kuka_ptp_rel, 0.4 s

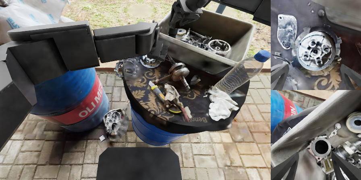R joints -82 26 91 -52 -102 -3 61, 756 -158 129, 23 34 -91, 36 -90 -25, 63. L joints 67 -9 -86 82 77 54 -60, 626 -37 47, 31 -15 -94, -31 -95 5, 100. Torso joints 63. Base. Camera 219 25 448, 50 0 -87, 0 -100 0

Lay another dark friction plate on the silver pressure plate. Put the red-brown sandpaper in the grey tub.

R: PTP_REL {A1 -2.40, A2 5.01, A3 0.00, A4 -12.37, A5 0.09, A6 -1.82, A7 0.81}
R: GRIP(64.2)
L: PTP_REL {A1 0.34, A2 -4.96, A3 -0.66, A4 7.65, A5 0.00, A6 4.49, A7 -3.41}
L: GRIP(100.0)
